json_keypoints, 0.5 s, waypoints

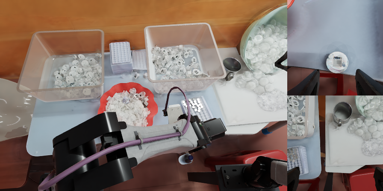R 274 -353 314, 47 0 -88, 2 -100 1, 90. L 165 -47 47, 36 4 -93, 12 -99 0, 44. Camera 23 78 652, 44 -4 -90, -4 -100 2
{"right": {"points": [217.9, -352.5, 419.8, 273.2, -297.9, 313.2, 275.5, -407.5, 314.6]}, "left": {"points": [122.0, -51.8, 159.2, 168.9, -78.4, 47.4, 161.2, -15.2, 47.2]}}

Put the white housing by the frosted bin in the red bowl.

{"right": {"points": [217.8, -352.5, 419.8, 273.1, -297.9, 313.2, 275.4, -407.4, 314.6]}, "left": {"points": [127.7, -51.4, 130.7, 174.9, -79.0, 19.2, 167.5, -15.5, 18.7]}}
